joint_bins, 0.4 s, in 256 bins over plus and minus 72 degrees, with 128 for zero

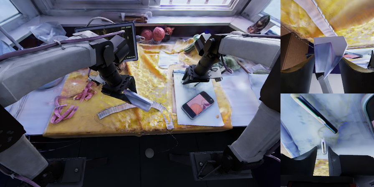R joints 5 119 86 -59 -1 102, 383 -259 19, -2 1 -100, -99 13 3, 24. L joints -36 115 94 -69 19 -99, 262 29 100, -18 -27 -95, 88 -47 -4, 51. Camera 55 4 547, 44 -3 -90, -4 -100 2

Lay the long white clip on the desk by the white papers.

128 126 132 123 127 127 72 128 128 128 128 128 128 30
